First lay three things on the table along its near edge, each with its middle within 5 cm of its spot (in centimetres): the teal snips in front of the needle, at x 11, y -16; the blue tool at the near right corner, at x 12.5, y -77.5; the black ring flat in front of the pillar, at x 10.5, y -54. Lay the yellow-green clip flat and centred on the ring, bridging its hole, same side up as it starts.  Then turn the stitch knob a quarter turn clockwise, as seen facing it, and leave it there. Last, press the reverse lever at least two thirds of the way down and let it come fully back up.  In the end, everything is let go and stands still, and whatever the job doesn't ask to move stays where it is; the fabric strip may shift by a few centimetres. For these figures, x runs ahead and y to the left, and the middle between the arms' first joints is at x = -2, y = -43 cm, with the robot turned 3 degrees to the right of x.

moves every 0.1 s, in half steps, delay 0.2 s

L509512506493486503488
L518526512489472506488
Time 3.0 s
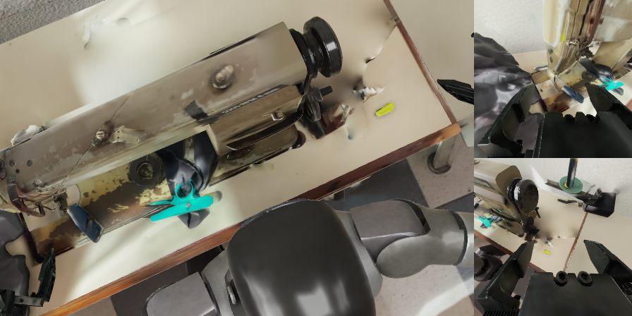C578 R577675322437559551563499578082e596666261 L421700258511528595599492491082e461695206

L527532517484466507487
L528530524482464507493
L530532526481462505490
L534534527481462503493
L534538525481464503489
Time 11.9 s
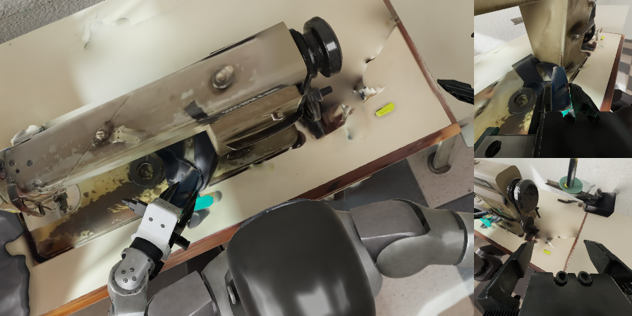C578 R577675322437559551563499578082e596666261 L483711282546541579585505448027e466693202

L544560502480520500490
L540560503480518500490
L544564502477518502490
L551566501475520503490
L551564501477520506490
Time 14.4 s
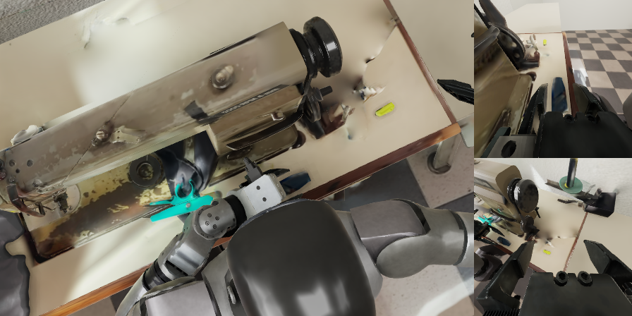C578 R577675322437559551563499578082e596666261 L525718285580544541544504410040e463709233

L486550508486496510500
L489540506488496508500
L493528503491498504500
L496516501495498503500
L498510500
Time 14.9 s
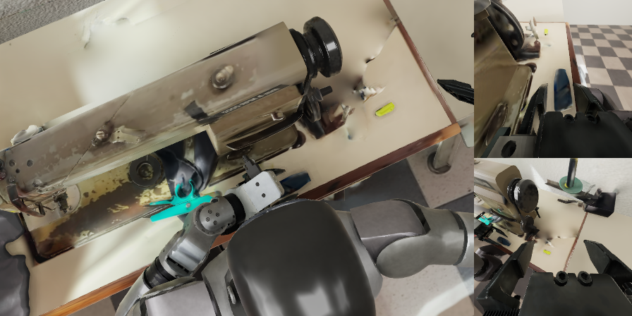C578 R577675322437559551563499578082e596666261 L524723286577549540545501411040e463709233

hold
hold
hold
hold
R480518486500488500495 L498494500498500500505
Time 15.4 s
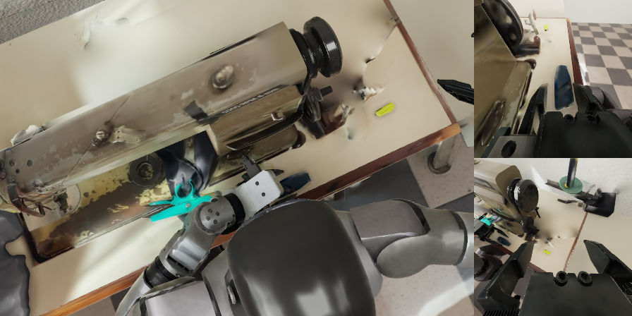C578 R577675322437559551563499578082e596666261 L523725286577551539546500411040e463709233

R459536470498478500495 L498486500498500500505
R451538467500474498500 L496482499
R445538465500470498494e499506473 L492478499
R442540463500468498494e499500473 L488478498
R445536465500470500500 L488480498
R443536467502470502494 L474484495500502500500
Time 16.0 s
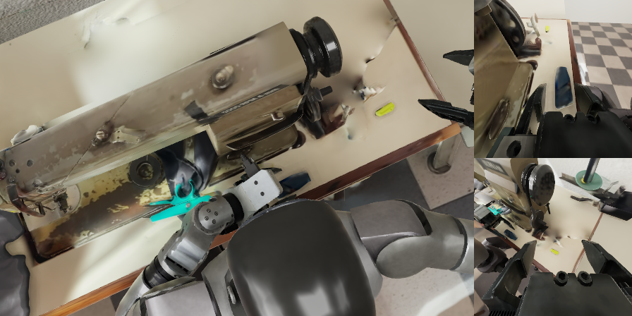C578 R571681317432560542553499585074e595669258 L523723286576552540546500411045e464709234

R444542463500468500494 L461488493500504502500
R448540464500470500500 L459490492
R448540464500470500494e498498487 L449488492502506502500
R448544464500470498494e500496490 L435490490499508504500
R450540464500472500500 L436492492499506504500
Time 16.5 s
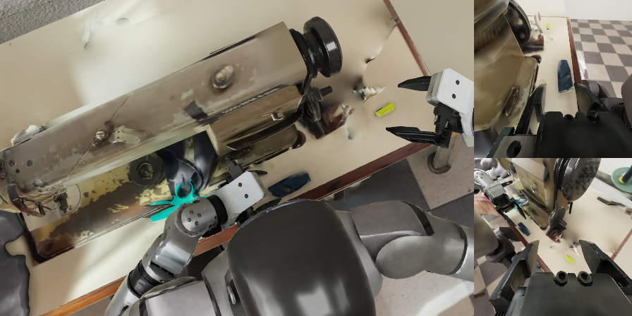C578 R558691308424561524530500595065e595672254 L515721284576554537545499410045e458706231

R446538463502472502494 L434490492499504508500
R448544462500472500494 L427488490498504512500
R452542465500472498500 L429488489497504514500
R450542462500472498495 L426488492495504513500
R446546460500470498495 L422488494495506517500
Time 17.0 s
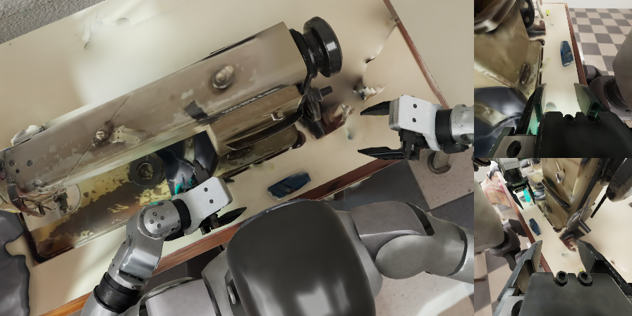C578 R548700300421561508510500599055e594673253 L500720280573561531540499408045e450698225

R450542462500470498500 L425490498497504516500
R450544460500470498500 L455490502501502508500
R450544460498470498500 L479492506
R452542461498472500500 L491494506
R469528470498482500500 L491496504
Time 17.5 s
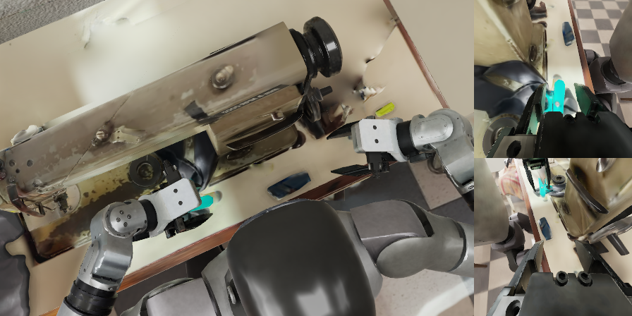C578 R538708294422562494492500600051e594676256 L488719278568568526536499407045e446690223

R475522473498486500500e499500516 L493496505e492486501
R476520477500486500500e498500520 L493496505e491486502
R474518477500484500500 L495496503
R477516480500486500500
R483514483500488500500
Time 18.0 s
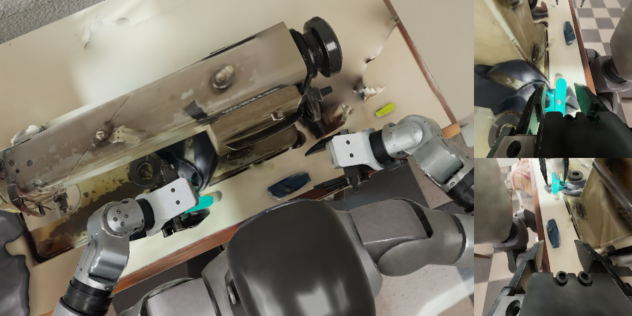C578 R531715289424563482478500597051e594677262 L487719278568569526536500407045e445689223

R487512483500492500500
R488510486500492500500
R486506487500492502500
R486506489500492502500
R488508490500494500500
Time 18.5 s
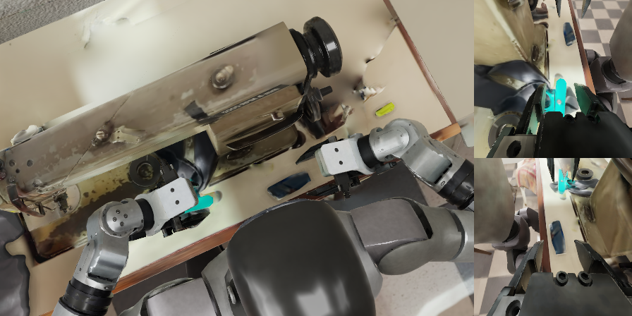C578 R528718286426563477470500596051e593679264 L487718278568568526536500407045e445688223

R490506490
R493504493
R493500493
R495498495
R494498497
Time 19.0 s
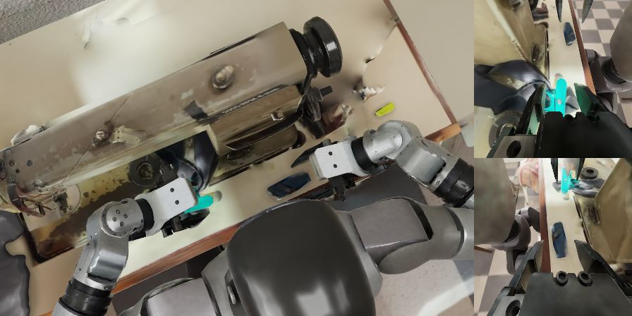C578 R526719285427564475468501595051e592680266 L487718278568568527536500407045e445688223

R495498495
R495498495
R497498495
hold
hold
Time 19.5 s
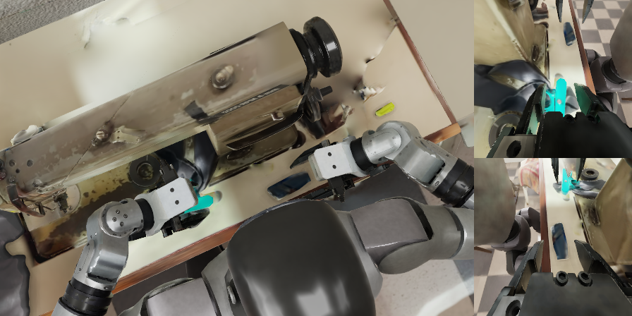C578 R526719285427564475468500595051e592681266 L487718278568568527536500407045e445688223

hold
R490508498498496502500
R479516494498492500500
R481522494498494500500
R487526492
R493524495
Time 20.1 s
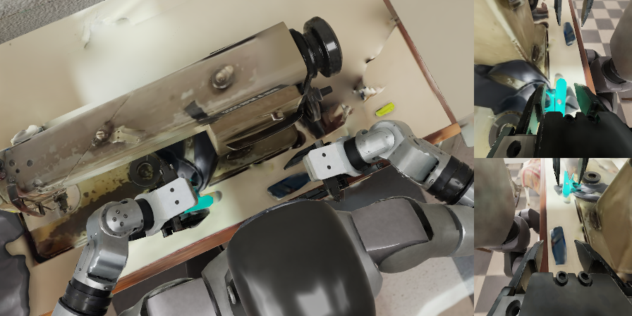C578 R523720284427563472464500593051e591683267 L487718278568568527536500407045e445688223

R494522497
R498514500500498500460
R498506500502498500460
R498500500502498500465
R498500500502500500474
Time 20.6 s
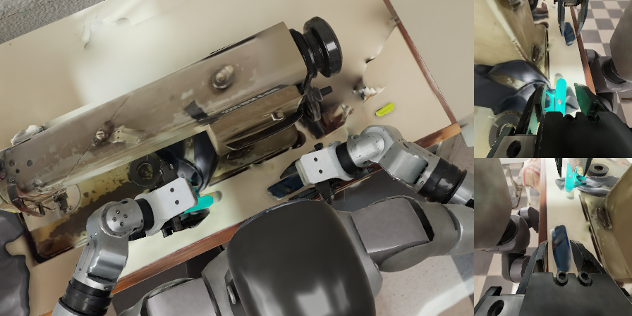C578 R522725283428563471464501593031e590685268 L487718278568568527536500407045e445688223

R500500500500500500474
R500500500500500500474
R504474501
R507448503
R504452501
R500474500
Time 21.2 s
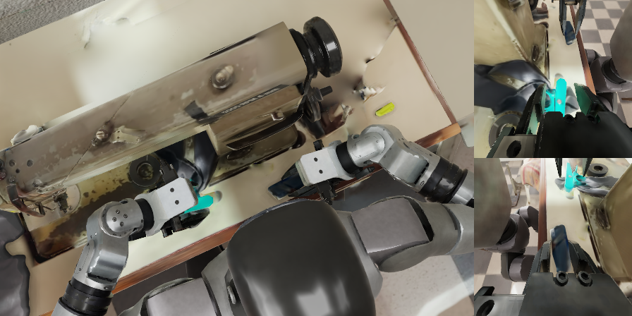C578 R522724283428564472464500593027e590685268 L487718278568568527536500407045e445688223

R500492500
R502496500
hold
hold
hold
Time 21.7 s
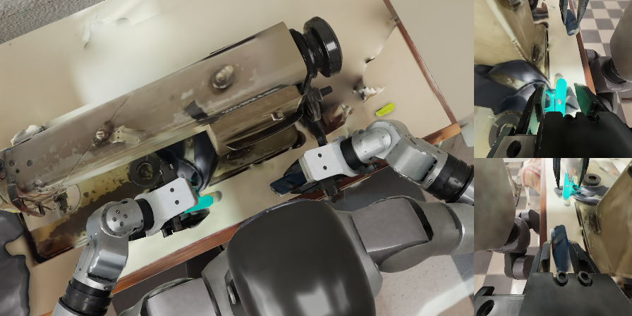C578 R522718284428563473464499593027e591682269 L487718278568568527536500407045e445688223

hold
hold
R524502515500516500490
R547502529500530500490
R559500544502540500490
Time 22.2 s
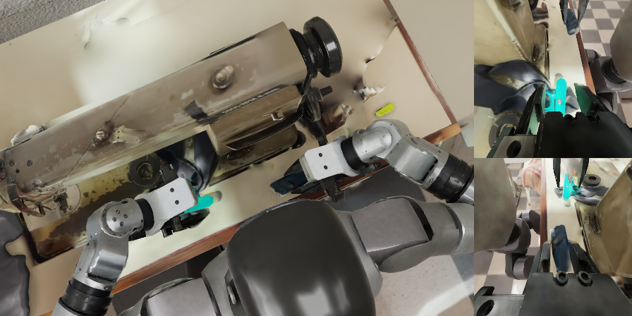C578 R523718284427563472464500593027e591682269 L487718278568568527536500407045e445688223

R558496551507542503490
R560496552507544503490
R564498551506544501490
R566498551506544501490
R566498551504544501490
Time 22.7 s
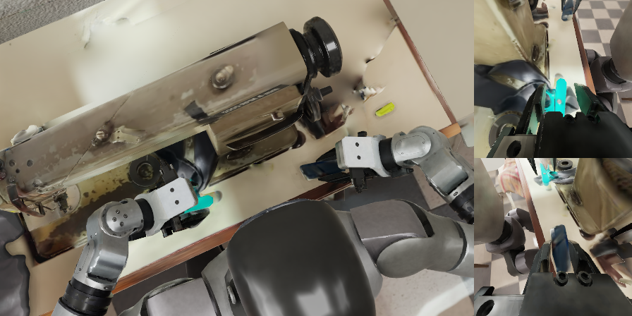C578 R536720291423563494495502600027e593677255 L487718278568568527536500407045e445688223

R566500549504544501490
R569500547502544500490
R569502545502546500490
R571502546502546498490
R573504544500546498490
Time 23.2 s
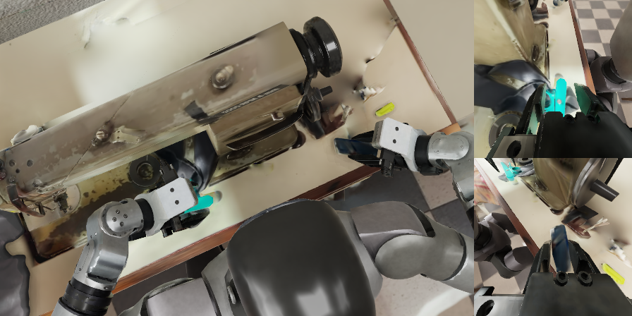C578 R549720300425563518524501597027e592677249 L487718278568568527536500407045e445688223

R574504542500546500490
R576504543500548500490
R576502543500548500490
R573502544500546498490
R570502539500544500490
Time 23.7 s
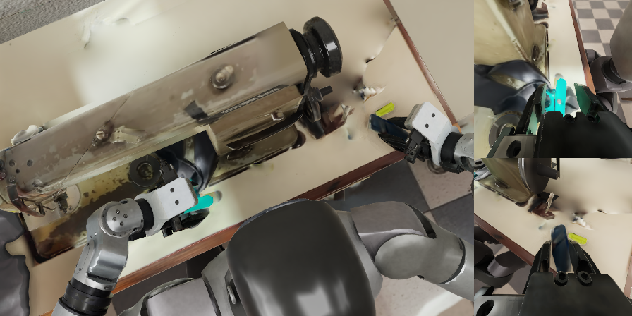C578 R565721310436563544557501582027e591678246 L487718278568568527536500407045e445688223

R552502528500532500490
R545502523500526500490
R539500521500524498490
R539500519500524498490
R530500514500518498490
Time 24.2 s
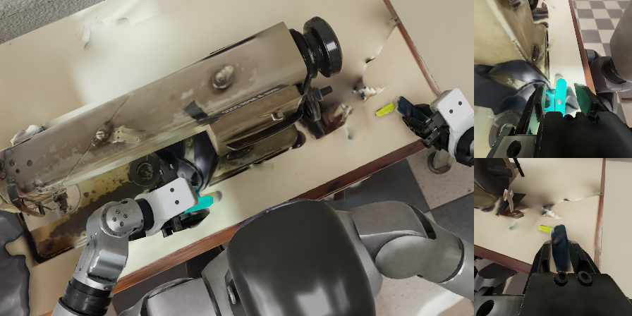C578 R576722317449563558576501565027e591680247 L487718278568568527536500407045e445688223

R526502513502514500490
R522504512502512500490
R520506512502512498490
R515506507500510498490
R509510504500506500490
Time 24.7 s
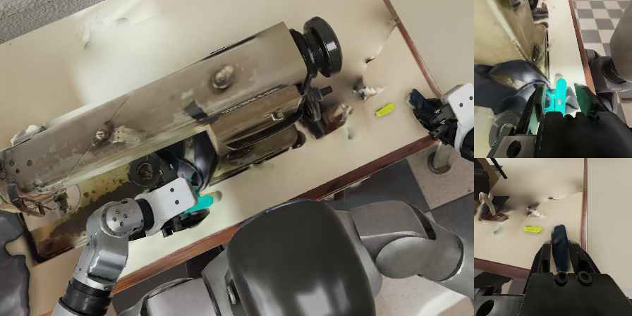C578 R581722320456563564582501557026e591681248 L487718278568568527536500407045e445688223

R508512501
R506514503
R506512503
R506508501499502496515
R506504499499502496515
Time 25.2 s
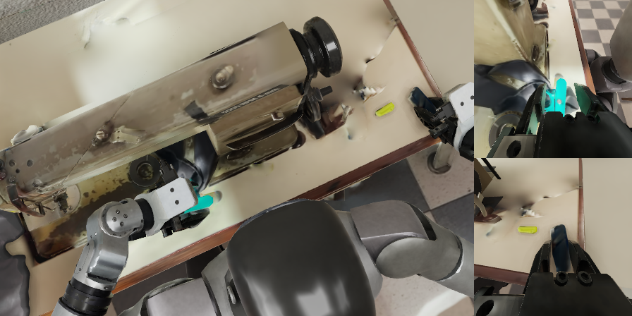C578 R582724321457562565584502554026e590682249 L487718278568568527536500407045e445688223

R504502499499502496512
R506502499
R506502499
R507502497
R504502499
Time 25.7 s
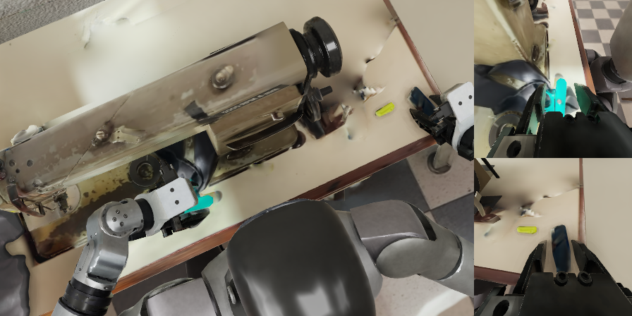C578 R582725321457563565584502554040e590682249 L487718278568568527536500407045e445688223

hold
hold
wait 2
L508504499
L516508499
L519514497
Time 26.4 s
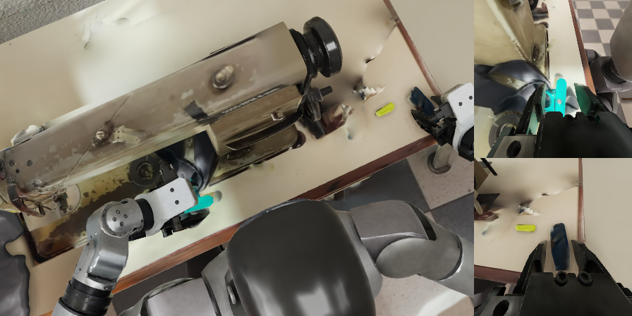C578 R582725321459564565585501553040e590682249 L487718279568568527536500407045e445688223

L513518498
L506518499
L504518501
L506518501500500500496
L506520501
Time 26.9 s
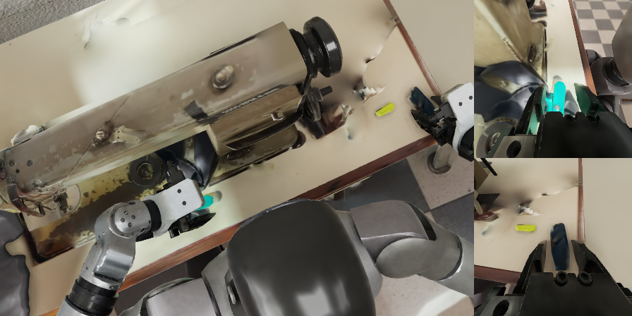C578 R582725321459564565585501553040e590682249 L489721278568568527536500407045e446690223

L504514499498500500460
L502508498500500502460
L502502498500500502475
L502502498500500502481
L502502498498502500481
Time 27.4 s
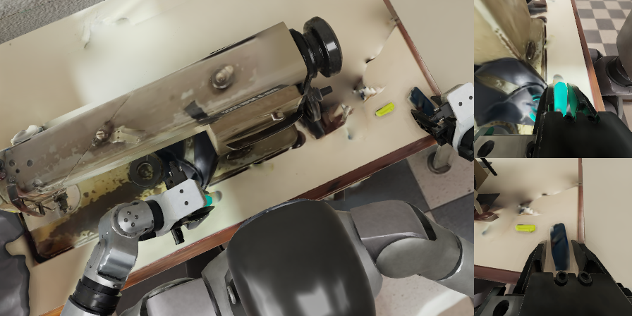C578 R582725321459564565585501553040e590682249 L490723279568568527537500407020e446691223

L502502498500502500481
L496476497
L493450497
L496452497
L502472500
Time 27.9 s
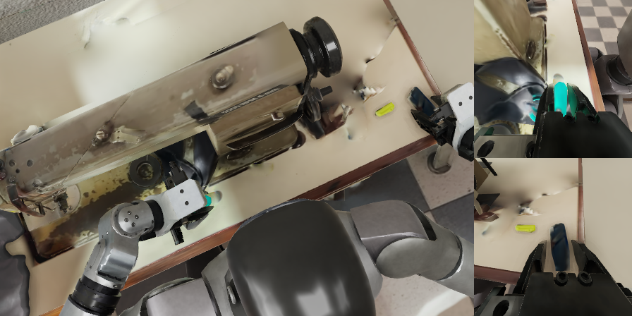C578 R582725321459564565585501553040e590682249 L489722278567569527537500407020e446691223

L502490500
L500496502
L500496502
hold
hold
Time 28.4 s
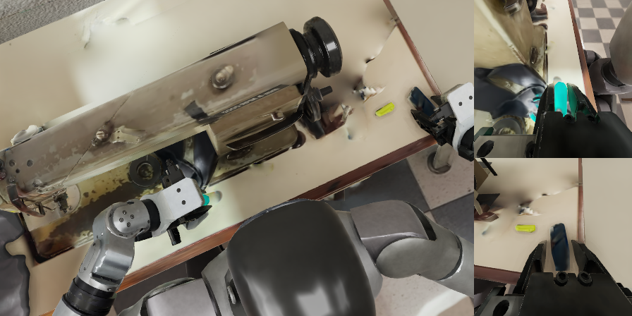C578 R582725321459564565585501553040e590682249 L489718278567569527537500407020e445689223

hold
hold
hold
R502492498 L475502483500496500490
R503486496 L449504468498492500490
R503480496 L432502461502490500490
